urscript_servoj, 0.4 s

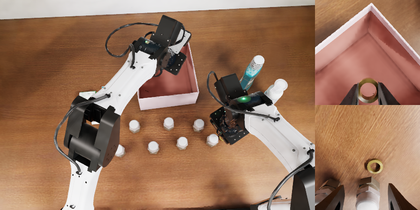R joints 16 88 53 -50 1 75, 259 -178 64, 6 1 -100, -85 -52 -6, 44. L joints -30 130 111 -40 2 4, 488 -36 107, 42 -29 -86, -57 -82 0, 19. Camera 18 17 894, 37 0 -93, -4 -100 -2
servoj([0.2722, 1.5410, 0.9252, -0.8673, 0.0107, 1.3110]) # right
rq_move(138) # right
servoj([-0.5322, 2.2670, 1.9310, -0.7018, 0.0312, 0.0757]) # left
rq_move(203) # left

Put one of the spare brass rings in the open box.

servoj([0.2548, 1.5549, 0.8749, -0.8266, 0.0085, 1.4837]) # right
rq_move(136) # right
servoj([-0.5266, 2.3427, 1.8830, -0.5807, -0.0131, -0.0054]) # left
rq_move(233) # left
